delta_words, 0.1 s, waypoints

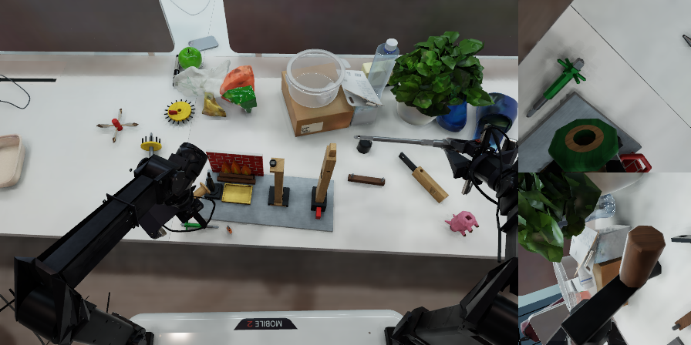R 410 664 422, -29 45 84, 1 88 -47, 22. L -213 748 322, -14 97 20, -67 -24 70, 21. Camera 863, -4 88 48, 100 4 0

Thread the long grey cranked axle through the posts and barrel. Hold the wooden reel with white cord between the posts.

R left 10 near 20 tipaway 1 ccw 1 tipleft 1 close 21 L right 30 up 10 tipaway 2 cw 7 tipleft 2 close 21
